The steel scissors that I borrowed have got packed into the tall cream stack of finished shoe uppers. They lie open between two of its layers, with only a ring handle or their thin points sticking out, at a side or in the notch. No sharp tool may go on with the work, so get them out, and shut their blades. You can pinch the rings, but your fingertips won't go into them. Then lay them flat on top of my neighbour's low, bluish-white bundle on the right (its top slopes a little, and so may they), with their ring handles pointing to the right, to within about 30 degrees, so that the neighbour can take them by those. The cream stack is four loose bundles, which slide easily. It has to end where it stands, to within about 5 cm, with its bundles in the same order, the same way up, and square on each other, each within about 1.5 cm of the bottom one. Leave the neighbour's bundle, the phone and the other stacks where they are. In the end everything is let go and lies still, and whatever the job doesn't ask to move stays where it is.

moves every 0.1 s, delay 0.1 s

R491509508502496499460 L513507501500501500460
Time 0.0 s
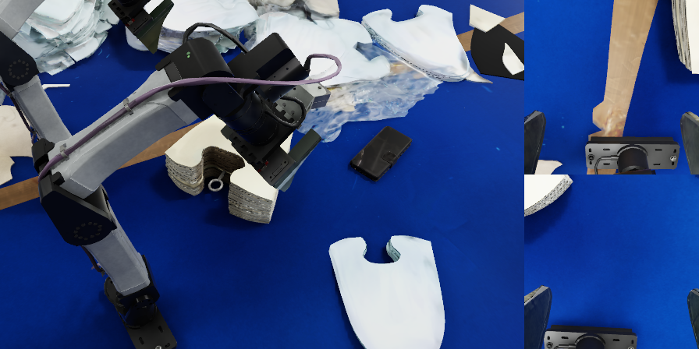C551 R501651376541586529559499419087 L433655472535590525555501417087

R483519516504492497460 L526514503499502501460
R478521520505490496460 L533518504499502501460
R477514525509489491470 L539521507500502501460
R480510527511489489476 L540521508501501500460
R481511527511490490491 L538517507501500500477
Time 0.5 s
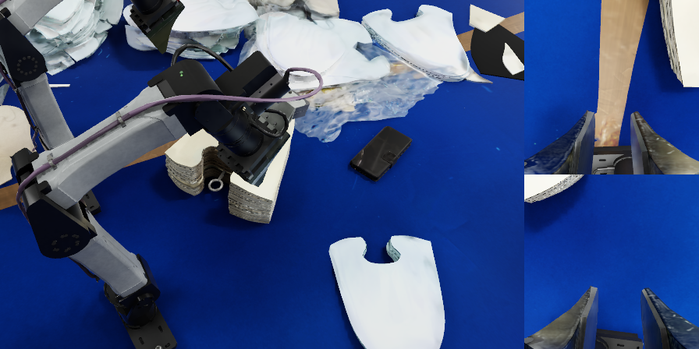C551 R491664382537586534569500427018 L444662472534592520551500414002

R482512528511490491500 L539518508501500500500
R483513530512490491500 L540518508
R483513528511491492500 L539514508502500499500
R482512529512490492500 L541512508502501498500
R482512530512490492500 L543510509503501497500
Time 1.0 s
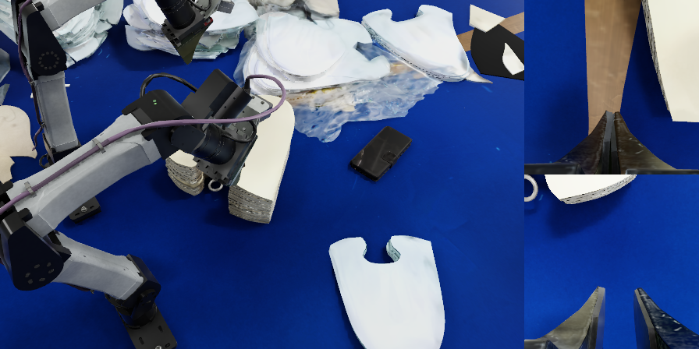C551 R482674390536581546579500439018 L458672474531594517548500412000

R483511529512491492500 L541509509503501497500
R482512529512491492500 L542511508502501497500
R483512530513491492500 L543512508502501498500
R484510528512492492500 L541512507
R488510528512492492500 L542513506502501499500
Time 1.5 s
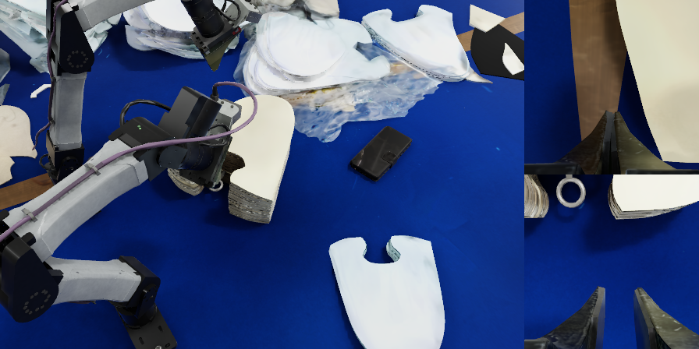C551 R471685399529576558588501453018 L473680476531594516545500411000

R491509528513492491500 L542514506501501499500
R494508526512493492500 L539512506
R498508527511496493500 L536517504501501500500
R502506528510499494500 L533519502500502501500
R505504525508502495500 L527516501
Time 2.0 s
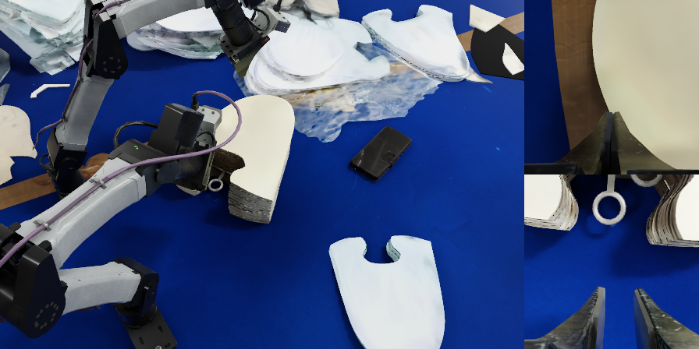C551 R466694407526570567593500464018 L488687479533593516543500410000

R508507523506503496500 L520519499
R511508521505503496500 L512519498
R511509519505503497500 L512517498
R510504515505503497500 L511512499
R509501515505503497500 L512511500
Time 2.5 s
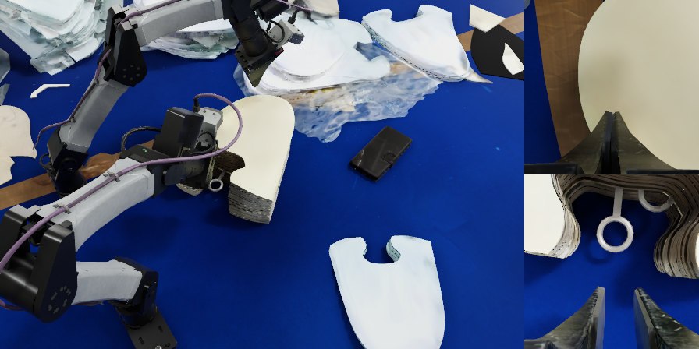C551 R467700412527569567593500464018 L493694479531594514541500409000

R508500514505502497500 L511509501
R507502513504502498500 L511510501
R506503511503502498500 L509513500
R506502511503502498500 L508516499
R506502510503502498500 L507518498
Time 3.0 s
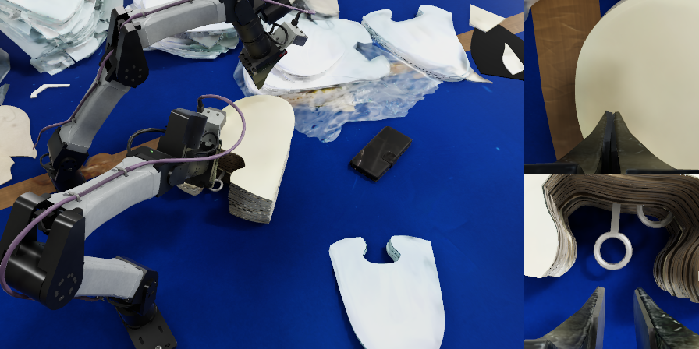C551 R468703416528568568593499463018 L496696480533593515542500409000

R506503510503502498500 L507519499
R505501508503502498500 L506515499
R504499507503502498500 L505512499
R504496505503502499500 L503509499
R503496504503502499500 L503508498
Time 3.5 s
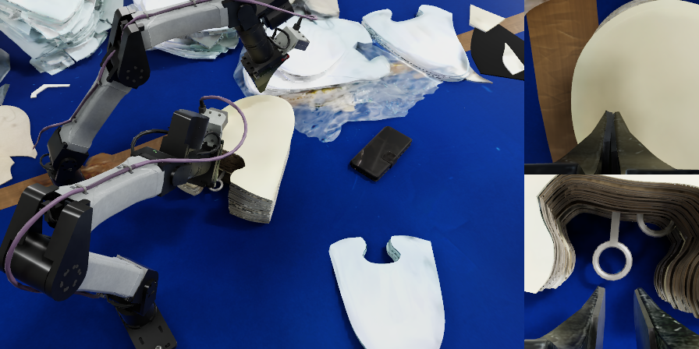C551 R469705417528567569593499463018 L497699480533593515542500409000

R503497504 L503508498
R503497504 L502508498
R503498503 L502507498
R502499502 L501506499
L500503500
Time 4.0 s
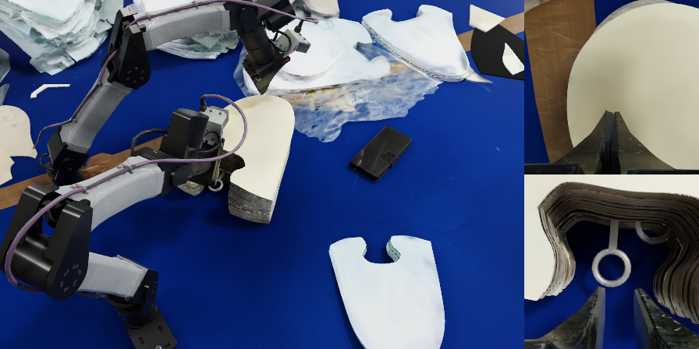C551 R470704418529565570592499462018 L497700479532594515542501409000

hold
hold
hold
L500502500
L500505500
L500506500
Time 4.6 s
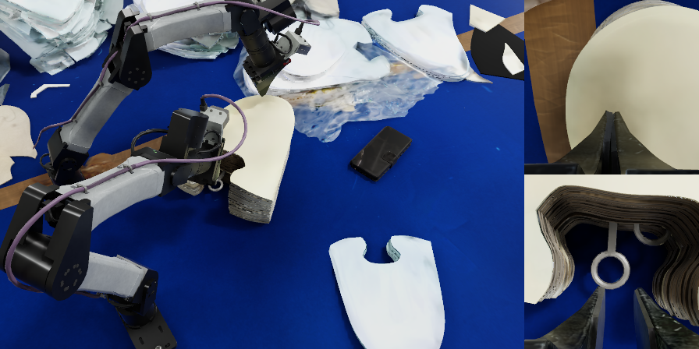C551 R470704418530565570592499461018 L497702479531594515542501409000

L500504500
L502502501
L502500501
L501500500
L501501498
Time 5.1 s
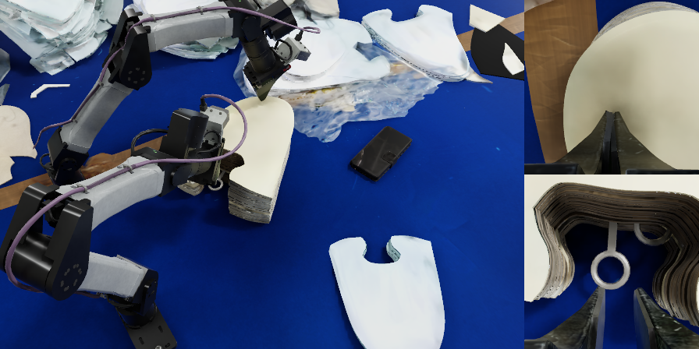C551 R470704418530565570592499461018 L497706480530594516542502410000

L500500498
L499501497
L498504496
L497504495
L496507494
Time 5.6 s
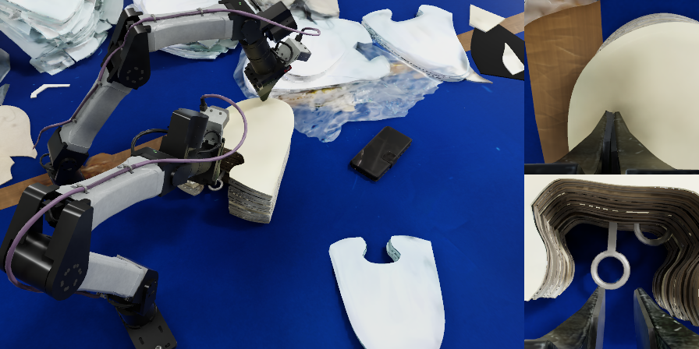C551 R470704418530565570592499461018 L498707481532593519543504410000

L496509494497501501500
L495510493497501502500
L495512493496501502500
L494515492496501503500
L494515491495502503500
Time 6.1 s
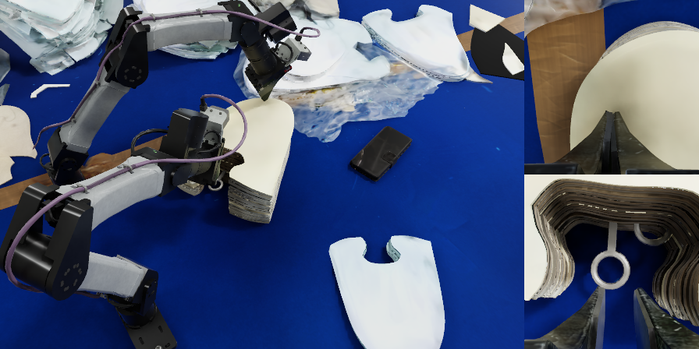C551 R470704418530565570592499461018 L499707482534592521543505410000

L500500500500500500500
L500500500
hold
L498501497
R502505505501501502500 L498501497
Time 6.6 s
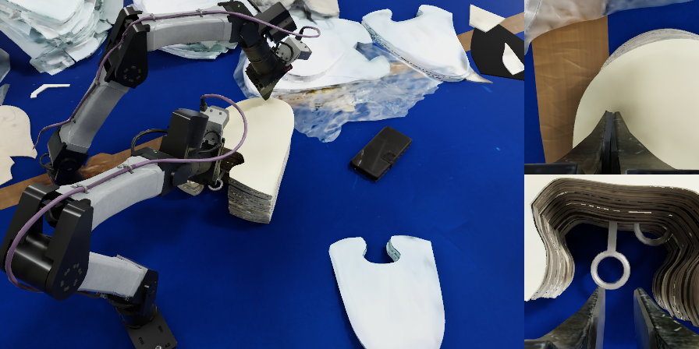C551 R470704418530565570592499461018 L499707483534591522544505410000

R503511509502501504500 L498501496
R505515514503502506500 L498501497
R505513517505502506500 L498501497
R506509520507502507500 L498502497
R507506519508502506500 L498502497
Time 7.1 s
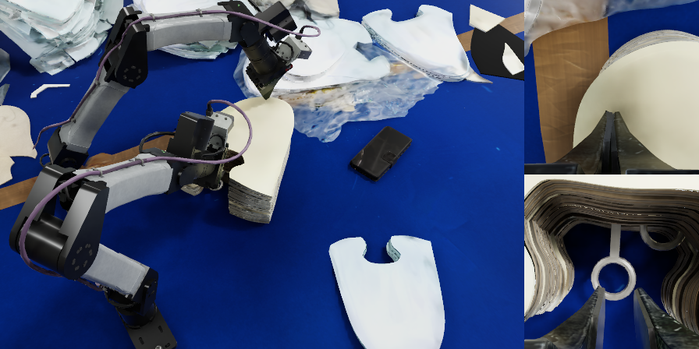C551 R470711421527569568592503460018 L500707483535591523544505410000

R506502516508502505500 L499502498
R506500514507502503500 L499502498
R505499513506501502500 L499502498
R505501512505501502500 L499502498
R504500509504501502500 L499502498
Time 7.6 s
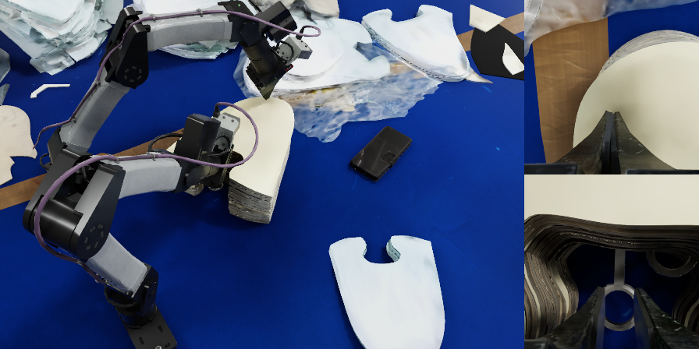C551 R472715425526567569591508458018 L500707483534591522544505410000

R504499509504500502500 L499502498
R504499510504500501500 L499502498
R505501510504500501500 L499502498
R505499510504500501500 L499502498
R504496509505500501500 L499502498
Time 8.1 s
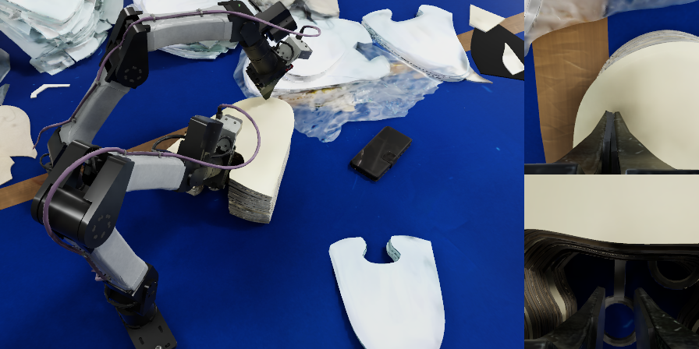C551 R472717427526568569591508458018 L500707483535591522544505410000

R503494507505500501500 L499501498
R503493506504500501500 L499501498
R503495505503500501500 L499501498
R502495504503500501500 L499502498
R503495504503501501500 L499501498
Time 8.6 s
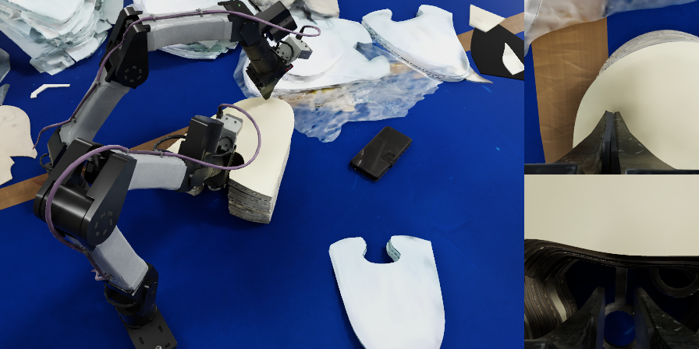C551 R472717427525567570591509459018 L500707483535591522544505410000

R503496503 L499501499
R502497503 L499501499
R501498502 L499501499
R501498502 L499501499
L499501499
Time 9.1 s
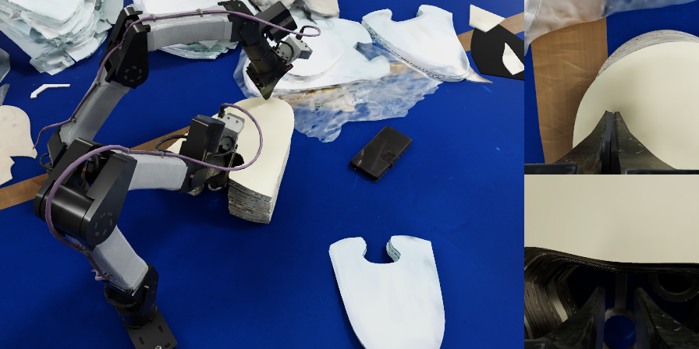C551 R473716428525565571590511458018 L500707483535591522544505410000

L499501499
L499501499
R501498501
R501498501
R501498501
R501498501
R501498501
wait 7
R500503500500500500495
R501506501500500500495
R501508502
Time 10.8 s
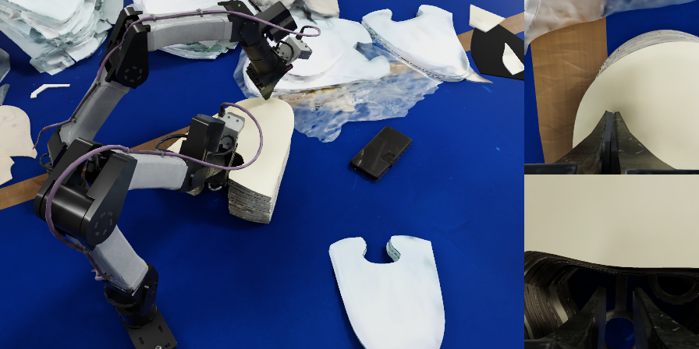C551 R473716429525565572590511458015 L500707483535591522544505410000

R501510502
R500509502
R500509502
R499510500
R498512499
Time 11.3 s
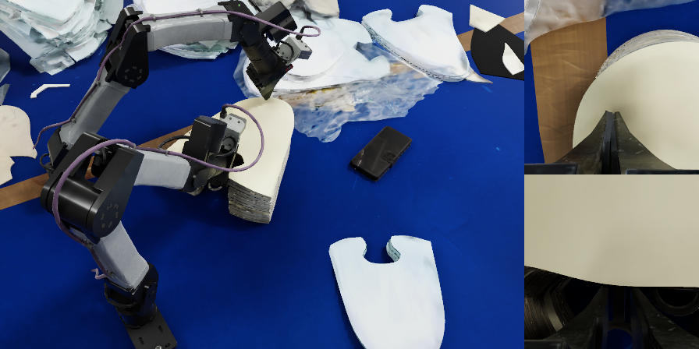C551 R474718430526565572590511458014 L500707483535591522544505410000

R497511498499500500486 L499503499
R496511496499500500486 L499505499
R495510495499499500493 L499505499
R495510495499499501493 L499504500
R495510495499499500493 L499504500
R496510495 L499505500
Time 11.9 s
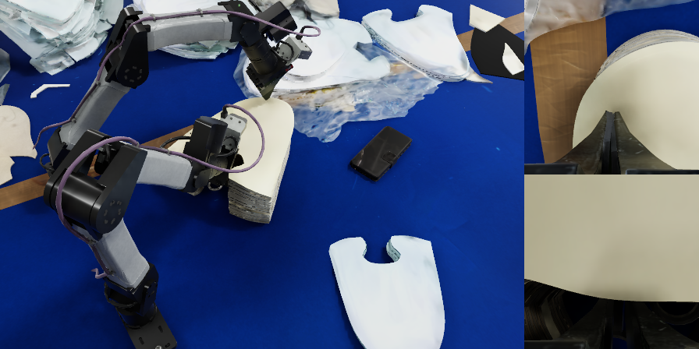C551 R474719431526564572590511458007 L500707482535591521544505410000

R496509495 L499504500
R496508495 L499505500
R496507495497500501493 L499504500
R496507495497500502493 L498505500
R500500500500500500493 L500500500
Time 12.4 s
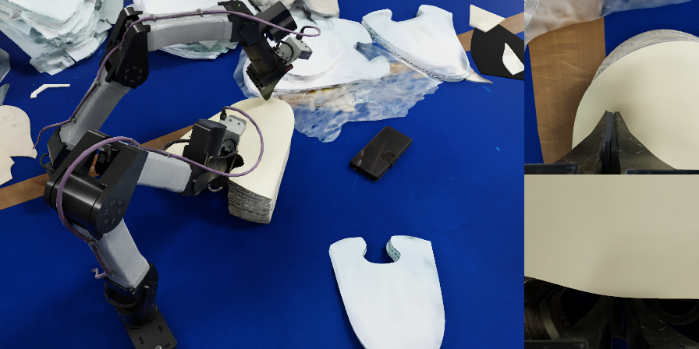C551 R474719431527563573590510458007 L500707482535591521544504410000

hold
L500499501
hold
R499500500500500500514 L500500500
R499500500500500500506 L499501500
R499502499499500501500 L499502500
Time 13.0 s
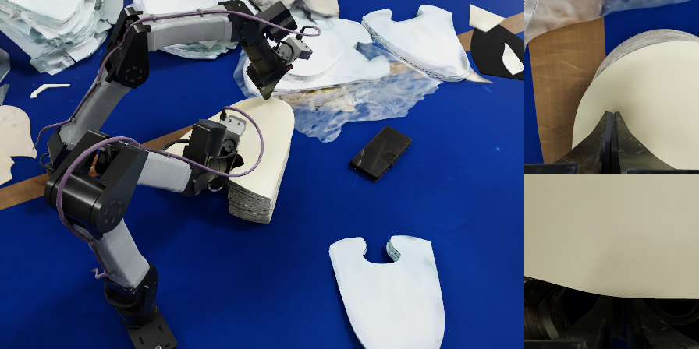C551 R474720430526563573590510458016 L500707482535591521544504410000

R500499500 L499503499
R499499500499500501500 L499503499
R498501499 L499503499
L499503499
L499503499
L499503499
L499502499
R499500499499500501486 L499502499
R499500499499500501486 L499502499
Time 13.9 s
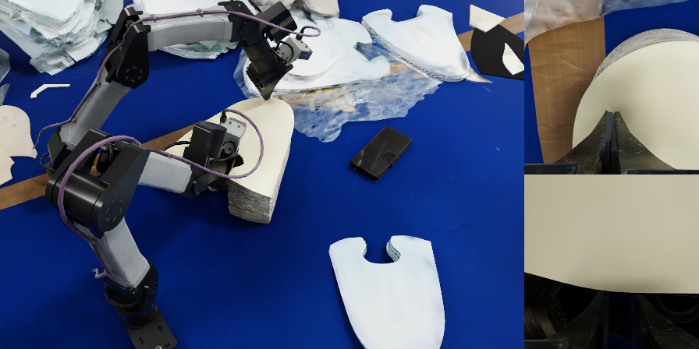C551 R473721430525564573590511459008 L500707482535591521543504410000

R499500499498501501493 L499502500
R500501499498501501493 L500502500
R500500499498501501493 L500502500
L499502500
L499502500
L500502500
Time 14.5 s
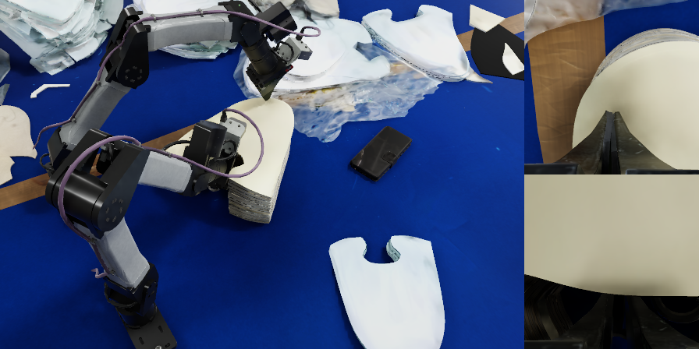C551 R474721430526564572590511458008 L500707482535592521543504410000

L500502500
L500502500
L500502500
L500502500
L499502500
R498500496 L500503500
R496499493 L500505500
R494499490 L500505500
R493499487 L499504500
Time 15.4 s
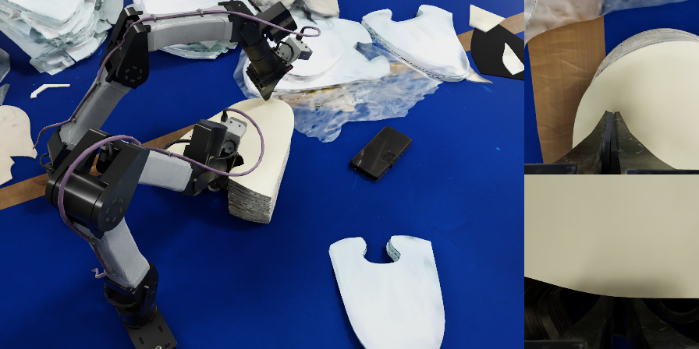C551 R473721430526565572590511458007 L500707482535592521543504410000

R492500486 L500504500
R492500486 L500504500
R492500486 L500504501
R492500486 L500504501
R494500488 L501503502
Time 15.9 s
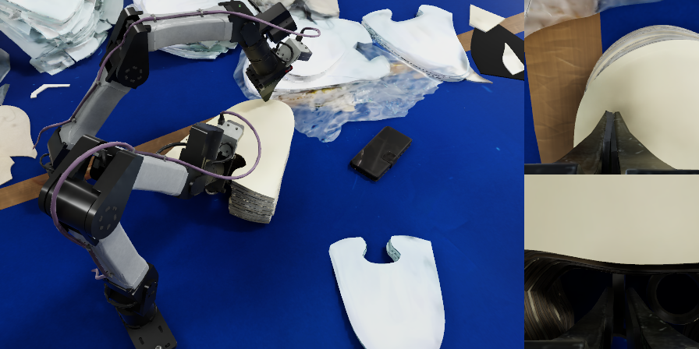C551 R472721427526565571590510457007 L499708481534592519543503410000

R495500490 L501503503
R496501492 L501503503
R496501493 L501503503
R496500493 L501503503
R496500493 L501503503
R497500494 L501503503
